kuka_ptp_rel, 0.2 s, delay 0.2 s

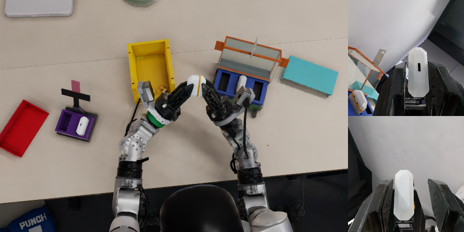R joints -25 -4 -10 3 72 19 37, 356 -88 194, 73 40 55, 65 -15 -75, 37. L joints -47 6 -5 26 -69 28 -45, 356 -54 198, 41 -77 49, -67 11 73, 22. Camera 92 33 930, 26 -5 -96, -18 -98 0

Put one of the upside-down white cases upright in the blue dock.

R: PTP_REL {A1 0.10, A2 -0.19, A3 0.03, A4 -0.23, A5 0.14, A6 0.00, A7 -0.17}
R: GRIP(38.0)
L: GRIP(0.0)
